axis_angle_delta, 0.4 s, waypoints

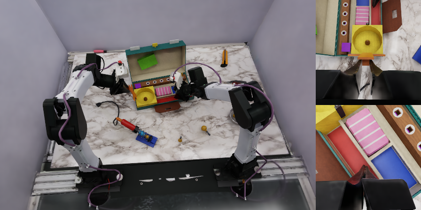R 396 -71 25, 34 69 -64, 91 -42 2, 0. L 383 173 138, 14 -84 -52, -99 -16 0, 14. Camera -127 40 890, 48 -1 -88, -5 -100 -2

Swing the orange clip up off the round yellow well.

right position: -0.4 -0.5 -1.0; rotation: -0.58 0.78 -0.22 2.3
left position: -0.1 0.0 -0.1; rotation: 0.87 0.50 -0.07 1.0; gripper: 0.0
